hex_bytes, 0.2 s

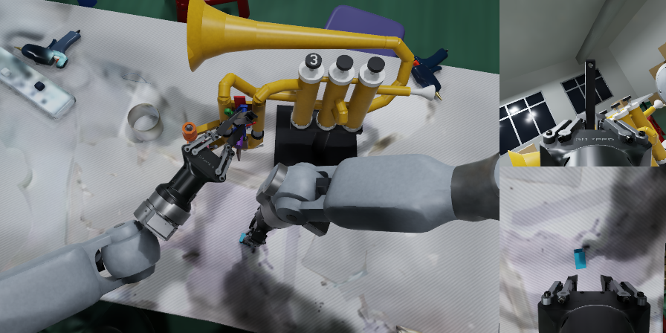R -2 954 268, -30 95 1, -39 -11 -91, 37. L -14 648 391, 64 -25 73, 74 46 -49, 15. Camera 1046, 0 91 42, 100 0 0

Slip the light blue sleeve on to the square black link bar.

7FF7BE7FF88C83F750A11800800800800800800FFF
